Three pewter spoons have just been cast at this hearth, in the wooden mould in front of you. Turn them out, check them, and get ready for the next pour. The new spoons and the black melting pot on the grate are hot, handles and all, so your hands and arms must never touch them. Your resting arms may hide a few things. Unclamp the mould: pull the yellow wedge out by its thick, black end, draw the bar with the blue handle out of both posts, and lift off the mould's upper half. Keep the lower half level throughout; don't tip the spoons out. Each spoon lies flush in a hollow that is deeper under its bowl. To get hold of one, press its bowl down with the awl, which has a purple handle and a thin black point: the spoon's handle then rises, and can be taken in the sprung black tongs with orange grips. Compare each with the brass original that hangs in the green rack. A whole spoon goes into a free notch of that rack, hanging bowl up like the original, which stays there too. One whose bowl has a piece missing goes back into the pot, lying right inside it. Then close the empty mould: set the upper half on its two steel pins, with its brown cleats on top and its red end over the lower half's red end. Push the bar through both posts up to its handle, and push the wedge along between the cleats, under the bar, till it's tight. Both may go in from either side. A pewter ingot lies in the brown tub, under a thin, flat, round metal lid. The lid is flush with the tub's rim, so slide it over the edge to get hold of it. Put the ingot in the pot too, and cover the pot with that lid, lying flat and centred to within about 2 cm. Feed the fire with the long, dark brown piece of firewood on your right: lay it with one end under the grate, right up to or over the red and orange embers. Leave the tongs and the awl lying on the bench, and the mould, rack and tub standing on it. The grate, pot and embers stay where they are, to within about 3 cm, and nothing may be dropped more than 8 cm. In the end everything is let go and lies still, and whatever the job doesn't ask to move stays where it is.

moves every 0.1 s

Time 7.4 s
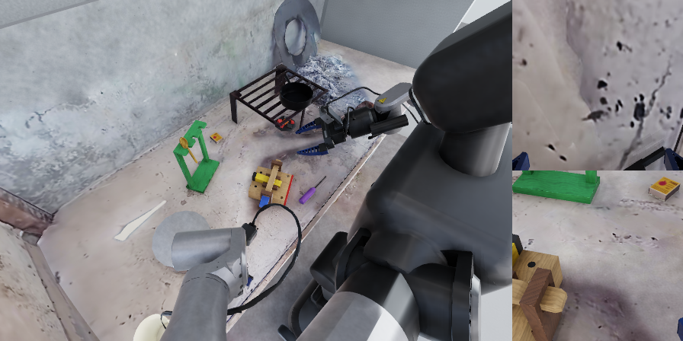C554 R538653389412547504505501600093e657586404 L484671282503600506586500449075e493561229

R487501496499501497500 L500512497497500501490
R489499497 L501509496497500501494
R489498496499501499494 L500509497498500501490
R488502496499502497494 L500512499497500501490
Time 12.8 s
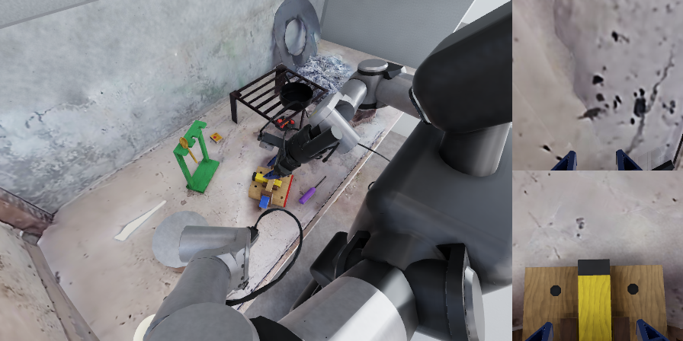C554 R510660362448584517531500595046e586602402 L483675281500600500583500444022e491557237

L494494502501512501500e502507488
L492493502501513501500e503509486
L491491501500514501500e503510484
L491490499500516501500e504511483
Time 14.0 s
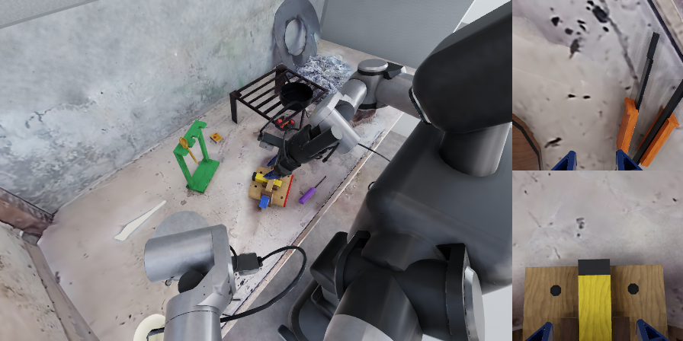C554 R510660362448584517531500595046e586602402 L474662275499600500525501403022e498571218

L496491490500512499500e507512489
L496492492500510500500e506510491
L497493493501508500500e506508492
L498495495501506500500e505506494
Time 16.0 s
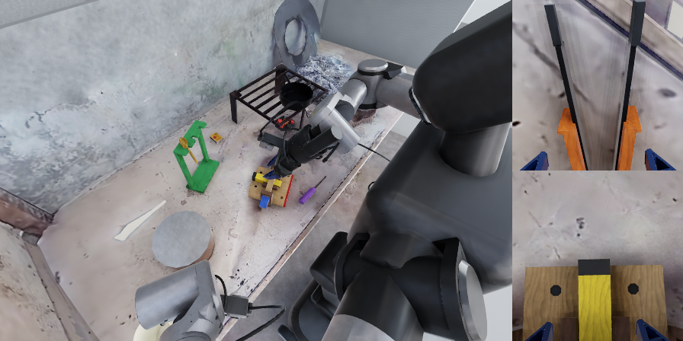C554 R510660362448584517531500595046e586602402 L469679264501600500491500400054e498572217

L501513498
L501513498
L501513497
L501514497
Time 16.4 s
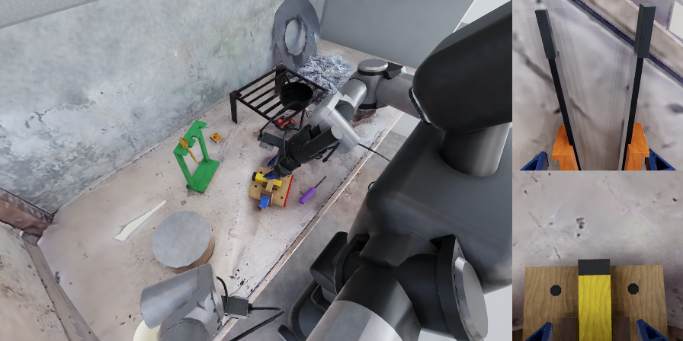C554 R510660362448584517531500595046e586602402 L469683264501600501491501400054e494568223

L501509497
L501503497e500501500
L500500499500500500484e502503495
L500500500501500500484
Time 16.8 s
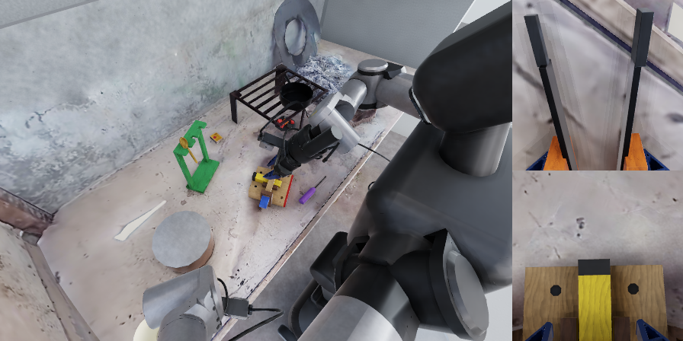C554 R510660362448584517531500595046e586602402 L469686263501600500491500400048e493567226

L500500500500500500491
hold
hold
hold
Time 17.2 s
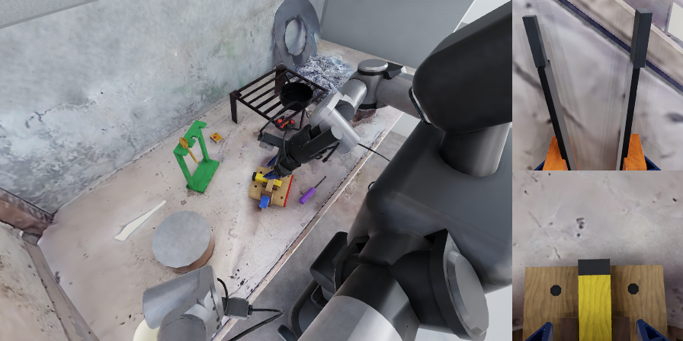C554 R510660362448584517531500595046e586602402 L469686263501600500491500400040e493567226

L500500500500500500482
L500500500500500500482
L500500500500500500487
L500500500500500500494
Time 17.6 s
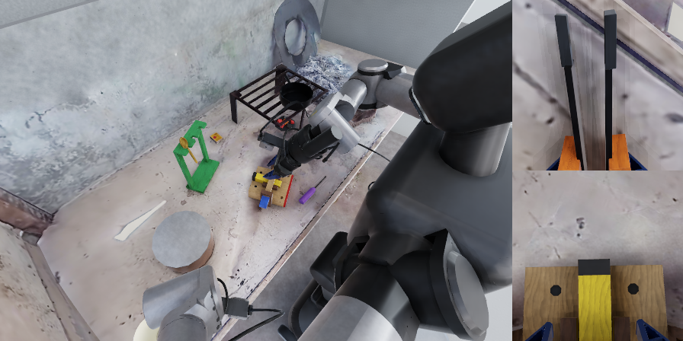C554 R510660362448584517531500595046e586602402 L469686263501600500491500400027e493567225

L500500500500500500495
L500500500500500500495
L500500500500500500505
hold
L500490500
L500480500
L499476504
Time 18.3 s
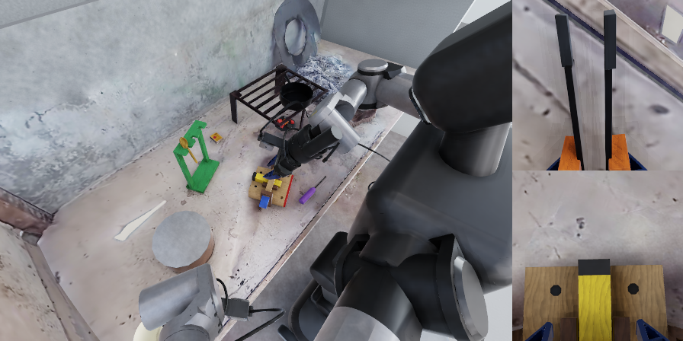C554 R510660362448584517531500595046e586602402 L469681262502600498491499400027e496571219

L498475505
L498484504e510514486
L498494503
hold
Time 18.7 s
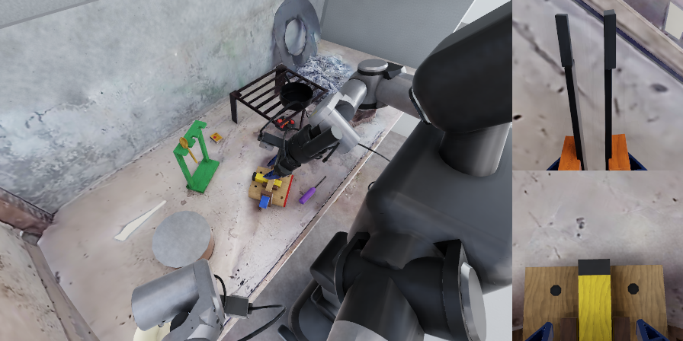C554 R510660362448584517531500595046e586602402 L469676263501600500491500400027e500576214

hold
hold
L504500505500508500500
L508501510501516500500
L510501513501519501500
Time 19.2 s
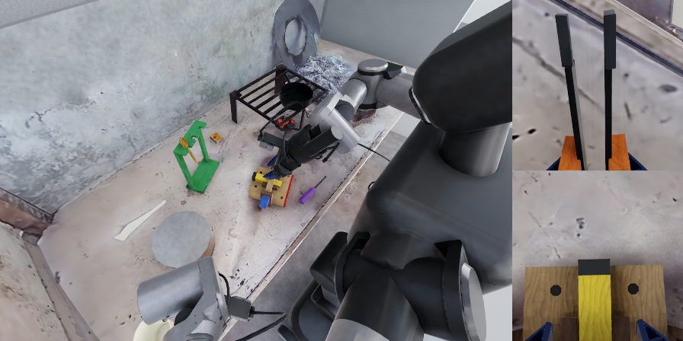C554 R510660362448584517531500595046e586602402 L471676266501600500476501403027e499575215

L510500512500519501500
L511500513500519500500
L510500513500518500500
L511501512500518500500
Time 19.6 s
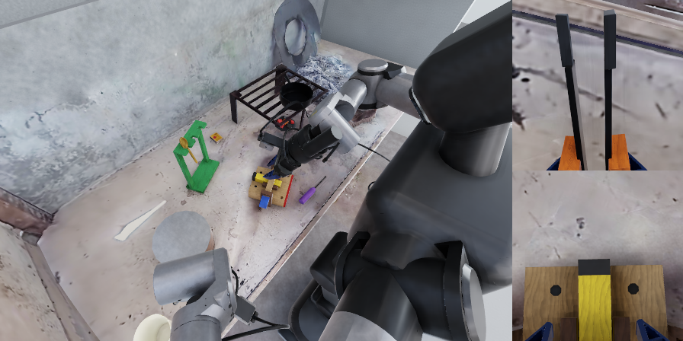C554 R510660362448584517531500595046e586602402 L475676270500600500454500411027e497571218

L511501512501519500500
L510501511500519500500
L510500511500518500500
L511501511500519499500
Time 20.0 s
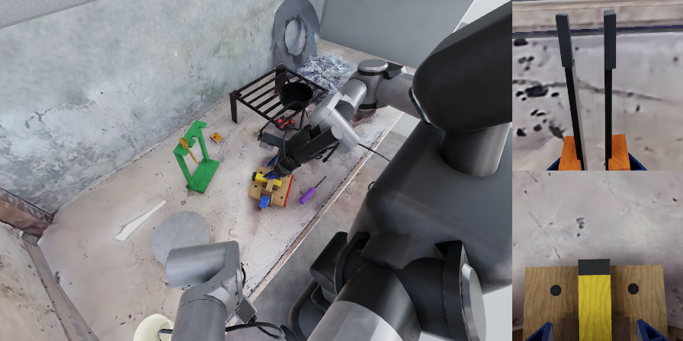C554 R510660362448584517531500595046e586602402 L479676276500600501428501431027e494566225

L512501511500519499500
L512501511500518500500
L511501512500518500500
L511501511500519500500
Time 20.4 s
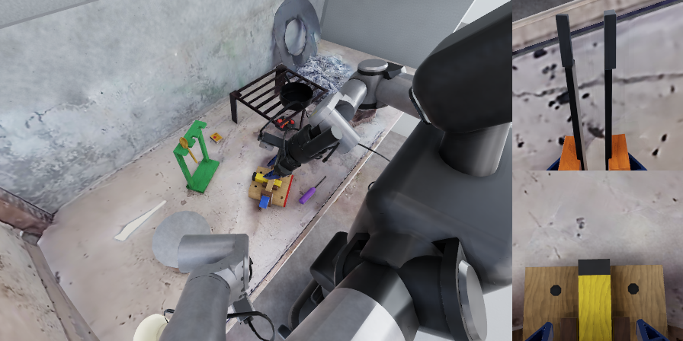C554 R510660362448584517531500595046e586602402 L484676281501600501412501453027e491562232

L511501511500519500500
L511501512500519500500
L511501512500519500500
L511501512500519500500
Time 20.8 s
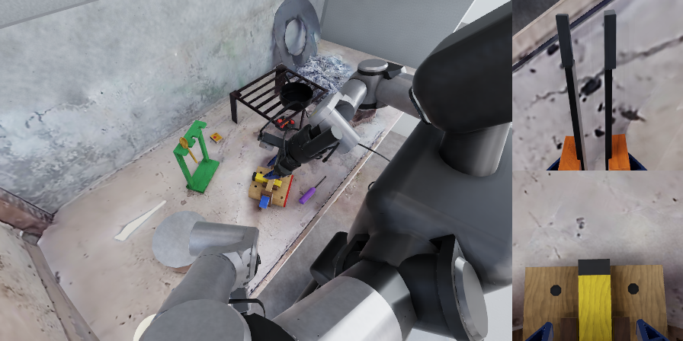C554 R510660362448584517531500595046e586602402 L488677286501600501402501479027e489559239

L511501512500519500500
L511501512500519500500
L511501512500519500500
L511501512501519499500
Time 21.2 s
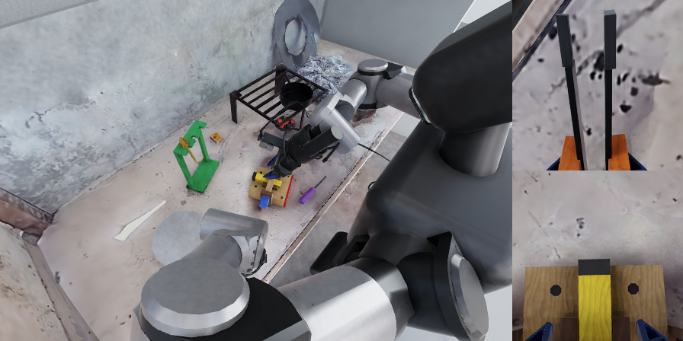C554 R510660362448584517531500595046e586602402 L492677291501600501400501508027e488557247

L512501512501519499500
L512501512500518500500
L512501513500519500500
L511501512500519500500
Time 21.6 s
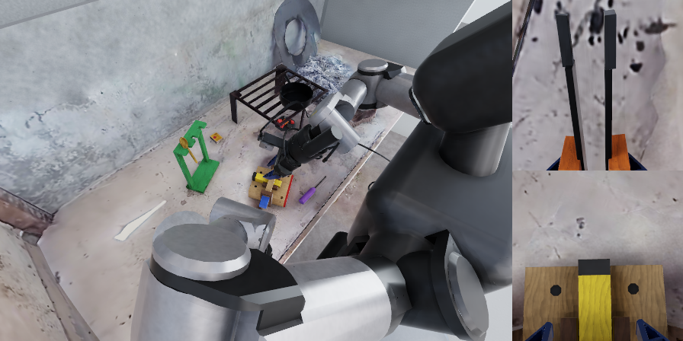C554 R510660362448584517531500595046e586602402 L496677296502600501405501532027e487556254

L512501512500518500500
L512501512500519500500
L512501512501519499500
L511502512501518499500
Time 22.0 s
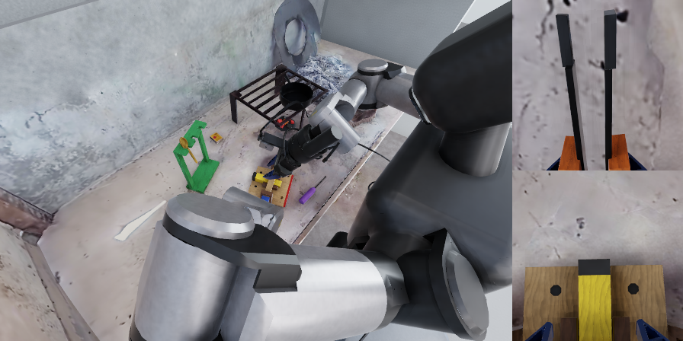C554 R510660362448584517531500595046e586602402 L501677301502600501420501559027e486555262

L511502512500518500500
L512504513500519500500
L512505514500519500500
L512508514500519500500
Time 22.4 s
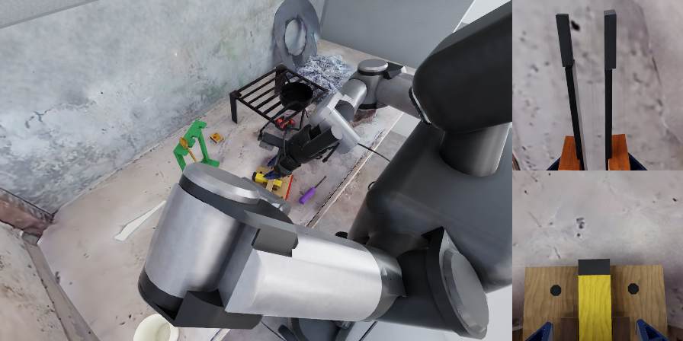C554 R510660362448584517531500595046e586602402 L505679306502600500436501577027e487555270

L513510515501519500500
L513512514501518499500
L513513513500517499500
L508512507500509500500
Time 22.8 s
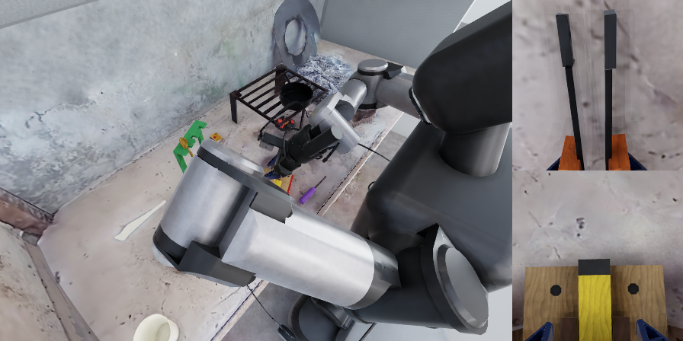C554 R510660362448584517531500595046e586602402 L510683312502600501459500591027e487558281

L504511503e494514503
L501506500500500499514e493512495
L501502500500499499511
L501501499499499500519
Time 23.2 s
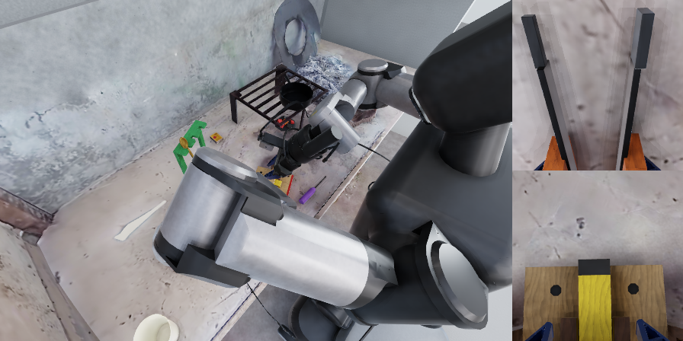C554 R510660362448584517531500595046e586602402 L511686312502600501461500592042e486561280

L501501500500500500512
L501483500500500500508e500492486
L501465500e503480475
L500457504
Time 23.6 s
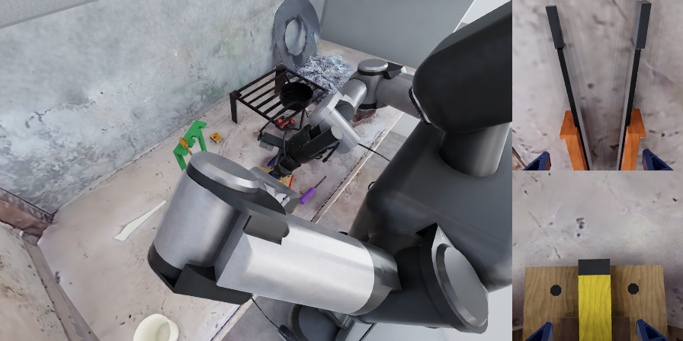C554 R510660362448584517531500595046e586602402 L511677311503600499461502592051e486557275

L499457504
L499475503
L500492503
hold
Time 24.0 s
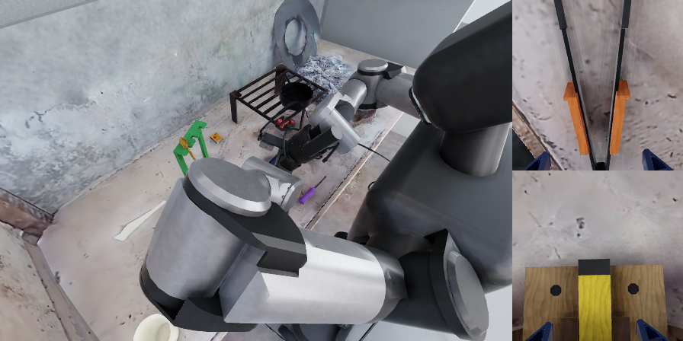C554 R510660362448584517531500595046e586602402 L511668312502600500461501592051e488552269

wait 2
L499500500e500500499
L498499500500497500500e500500497
L495498500501494500500e500499494
L492497501502491501500e500499492
L490497500502488501500e500499490
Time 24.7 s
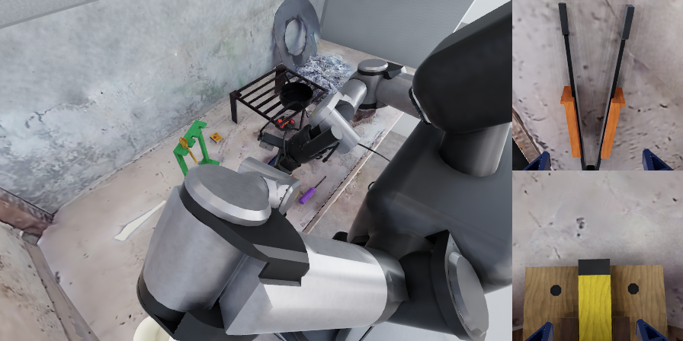C554 R510660362448584517531500595046e586602402 L509668312502600502453499588051e488552267

L489496499502486500500e500499488
L487495499502483500500e501499486
L485495500503480501500e501499484
L484494499503478500500e501499482
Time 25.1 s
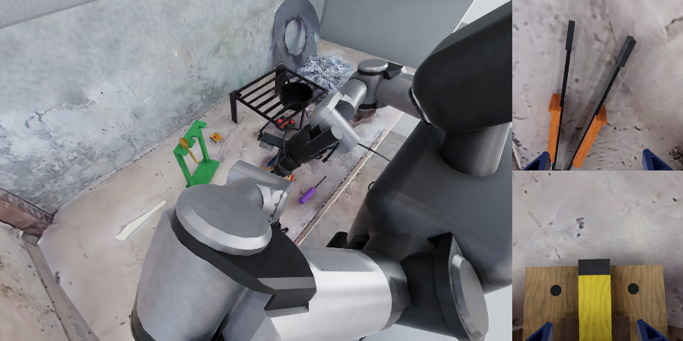C554 R510660362448584517531500595046e586602402 L503665312500600506430496571051e489551260

L483494498503476499500e502500480
L482493499504474499500e502501478
L483493498505473499500e502502476
L483494497505471498500e503503475
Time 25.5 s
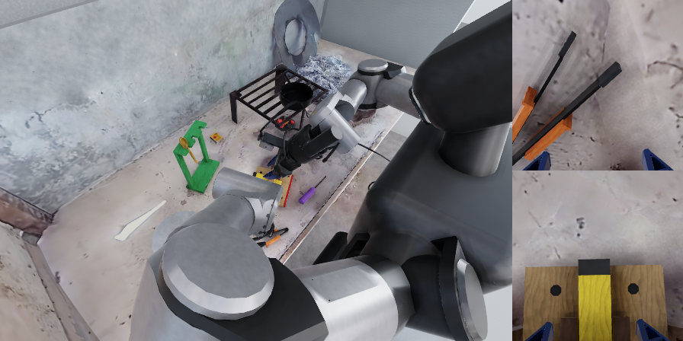C554 R510660362448584517531500595046e586602402 L497663311499599511410494543051e489552253

L484494496505470497500e503504475
L484494497506469496500e504506474
L484494497507468495500e505507473
L486495497507467494500e505509473
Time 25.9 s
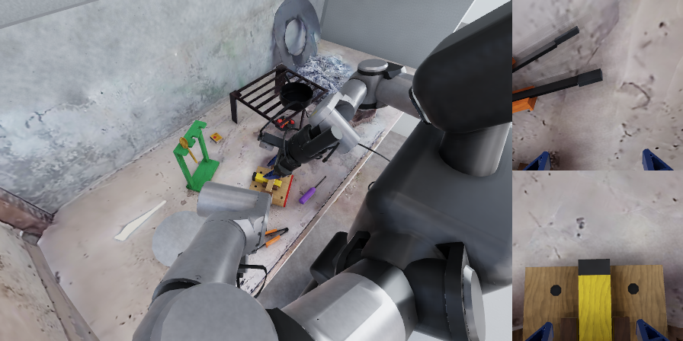C554 R510660362448584517531500595046e586602402 L490660309498598519400500491051e491554240

L488496498507467493500e505512473
L489497498508467491500e505514474
L490498498508467490500e506515474
L493498499508466489500e506518475
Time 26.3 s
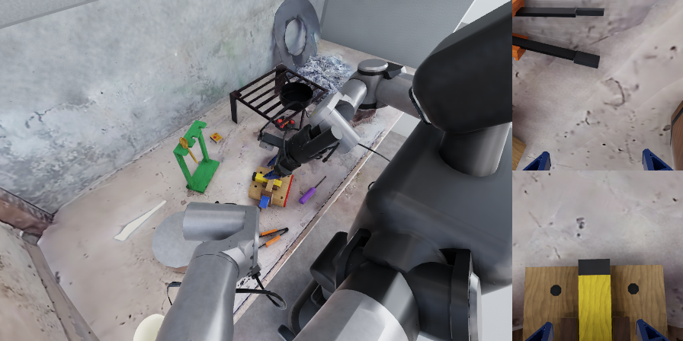C554 R510660362448584517531500595046e586602402 L486659308500596529418516445051e493560230

L495499501508467487500e506520476
L497501502508468486500e506522478
L499502502508468485500e506522480
L501503503508469484500e507524481
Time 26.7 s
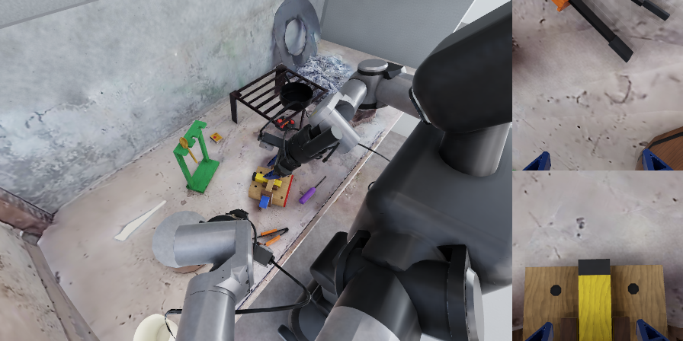C554 R510660362448584517531500595046e586602402 L485660308503591541459538417051e496569221

L503503506508470482500e506527483
L504502510508471482500e505528486
L506502510507472481500e505527488
L508503511507474480500e505528490
